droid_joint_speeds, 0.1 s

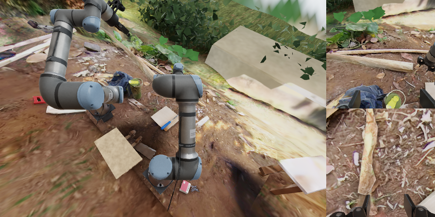R joints -44 -144 -81 -55 95 87, 547 88 64, -18 -5 -98, -64 -75 16, 54. L joints -44 -54 -111 -85 69 41, 380 391 610, 48 -1 -87, 1 -100 1, 87. Camera -111 -463 1264, 36 37 -86, 72 -70 0

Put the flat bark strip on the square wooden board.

[-0.02, -0.07, 0.13, -0.07, -0.02, 0.12, 0.39, 0.00, 0.00, 0.00, 0.00, 0.00, 0.00, 0.00]
